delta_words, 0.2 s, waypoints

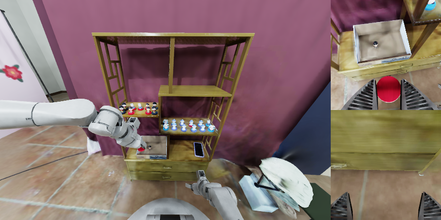R 230 854 394, -4 86 50, 100 4 2, 119. L -145 464 416, 13 88 47, 98 -4 -19, 42. Base. Camera 784, 0 45 89, 100 -1 0

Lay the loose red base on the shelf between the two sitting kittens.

R right 0 close 1 L right 4 up 8 near 7 cw 1 close 4 B500500500
